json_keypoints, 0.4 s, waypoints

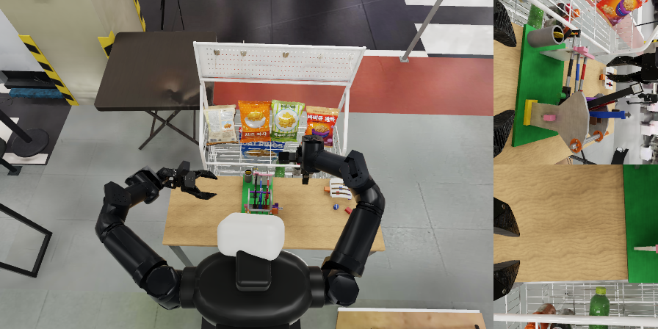R 535 -266 99, -1 -9 -100, 100 -8 0, 30. L 475 141 138, 5 -88 -47, -100 -5 0, 80. Camera -112 20 1347, 50 -1 -86, 0 -100 1
{"right": {"points": [535.9, -255.2, 218.1, 510.2, -263.9, 98.6, 559.9, -267.9, 98.6]}, "left": {"points": [469.6, 247.1, 194.0, 425.3, 138.6, 137.8, 525.0, 143.8, 137.8]}}

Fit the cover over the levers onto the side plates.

{"right": {"points": [528.9, -320.6, 189.0, 500.4, -339.9, 70.9, 553.9, -344.8, 71.1]}, "left": {"points": [469.5, 247.1, 193.9, 425.0, 138.6, 137.7, 525.0, 143.8, 137.7]}}
